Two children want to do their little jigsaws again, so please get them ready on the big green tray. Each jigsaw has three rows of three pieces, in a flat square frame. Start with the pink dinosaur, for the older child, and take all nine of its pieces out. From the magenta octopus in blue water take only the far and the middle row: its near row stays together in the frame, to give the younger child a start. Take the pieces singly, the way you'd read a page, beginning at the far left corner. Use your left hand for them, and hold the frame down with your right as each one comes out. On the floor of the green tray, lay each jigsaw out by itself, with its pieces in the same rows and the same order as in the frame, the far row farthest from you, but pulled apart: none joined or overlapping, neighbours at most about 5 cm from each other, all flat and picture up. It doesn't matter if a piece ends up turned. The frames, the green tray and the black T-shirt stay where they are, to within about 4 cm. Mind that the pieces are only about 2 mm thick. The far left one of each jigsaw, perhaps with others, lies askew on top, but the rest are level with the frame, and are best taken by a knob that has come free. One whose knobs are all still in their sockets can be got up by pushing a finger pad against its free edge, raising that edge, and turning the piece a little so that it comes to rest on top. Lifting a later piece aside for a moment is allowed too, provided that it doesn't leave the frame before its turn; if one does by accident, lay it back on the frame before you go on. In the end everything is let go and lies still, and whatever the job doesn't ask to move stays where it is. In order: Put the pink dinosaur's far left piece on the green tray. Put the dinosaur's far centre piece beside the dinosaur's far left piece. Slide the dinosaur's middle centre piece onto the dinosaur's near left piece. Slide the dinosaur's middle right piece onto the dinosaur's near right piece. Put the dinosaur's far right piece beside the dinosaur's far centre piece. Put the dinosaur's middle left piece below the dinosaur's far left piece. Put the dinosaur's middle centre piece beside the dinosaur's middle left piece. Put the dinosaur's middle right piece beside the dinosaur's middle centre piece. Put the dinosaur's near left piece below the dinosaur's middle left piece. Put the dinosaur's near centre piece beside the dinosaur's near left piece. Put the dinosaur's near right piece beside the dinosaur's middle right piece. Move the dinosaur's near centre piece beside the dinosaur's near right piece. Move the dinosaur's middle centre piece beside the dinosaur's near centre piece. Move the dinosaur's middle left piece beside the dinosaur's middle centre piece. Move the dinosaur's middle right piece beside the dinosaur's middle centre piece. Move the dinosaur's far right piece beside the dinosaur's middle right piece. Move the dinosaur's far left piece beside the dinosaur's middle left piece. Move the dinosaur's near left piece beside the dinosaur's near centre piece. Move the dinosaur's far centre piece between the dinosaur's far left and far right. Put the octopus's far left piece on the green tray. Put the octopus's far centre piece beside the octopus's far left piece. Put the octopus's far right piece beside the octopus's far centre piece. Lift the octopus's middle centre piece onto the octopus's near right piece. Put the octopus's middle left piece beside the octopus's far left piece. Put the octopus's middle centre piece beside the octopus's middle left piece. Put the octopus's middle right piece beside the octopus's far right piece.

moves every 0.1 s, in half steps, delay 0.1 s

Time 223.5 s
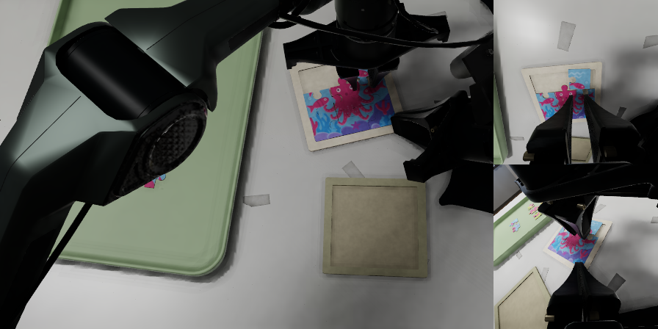C567 R515669327428556541565537566000 L506667340498600498599502511015

R504508496
R504508496
R504508496
R504508496
R504508496 L500506498
R504508496 L500510496
R504508496 L502514494
R504508496 L502516492
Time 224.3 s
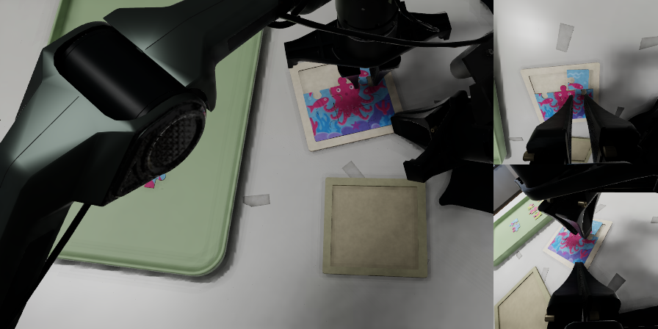C567 R515669327428556541565537566000 L506668340499600499599502512015

R504506496 L500516494
R504508496 L498520494
R504508496 L496526494498500502500
R504508496 L494530492496500504500
R504508496 L494526492496500504500
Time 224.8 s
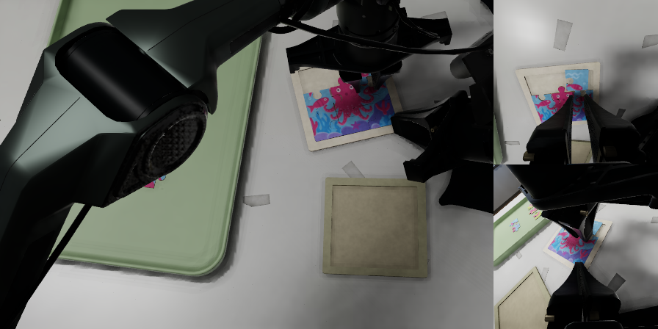C567 R515669327428556541565537566000 L506669340499600499599501512015

R504508496 L494524492496500504500
R504508496 L494518492496500504491
R504508496 L496516494496500504491
R504508496 L496516494
R504508496 L496516494
